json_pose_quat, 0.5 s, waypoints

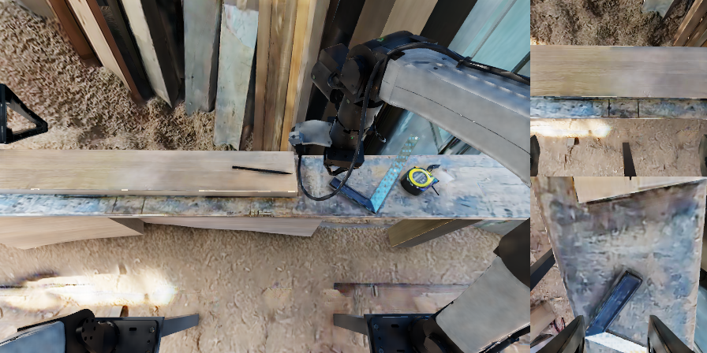R 328 -153 124, -1 -1 -100, 99 -14 -1, 39. L 277 355 314, 49 -1 -87, 0 -100 1, 98. Camera 62 -2 562, 47 -1 -88, -1 -100 0
{"right": {"position": [0.328, -0.153, 0.124], "rotation": [0.001, -0.756, -0.655, 0.006], "gripper": 0.039}, "left": {"position": [0.277, 0.355, 0.314], "rotation": [0.003, 0.968, 0.000, 0.252], "gripper": 0.098}}

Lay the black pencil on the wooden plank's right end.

{"done": true}
